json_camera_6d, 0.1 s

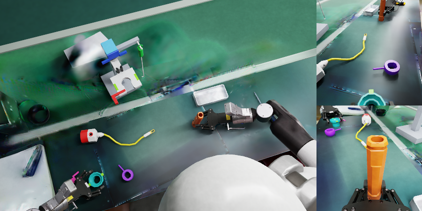R 168 67 1049, -95 14 28, -4 -95 31, 26. L -247 293 984, 62 -30 72, 64 73 -25, 69. Camera 1059, 0 -32 -95
{"right": {"position": [0.168, 0.067, 1.049], "rotation": [-0.313, -0.285, -0.906, -0.043, -0.949, 0.313], "gripper": 0.026}, "left": {"position": [-0.247, 0.293, 0.984], "rotation": [0.454, -0.615, -0.644, 0.637, 0.730, -0.248], "gripper": 0.069}}

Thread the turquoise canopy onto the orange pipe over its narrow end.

{"right": {"position": [0.168, 0.067, 1.049], "rotation": [-0.313, -0.285, -0.906, -0.043, -0.949, 0.313], "gripper": 0.000}, "left": {"position": [-0.247, 0.293, 0.983], "rotation": [0.454, -0.614, -0.645, 0.636, 0.731, -0.247], "gripper": 0.065}}
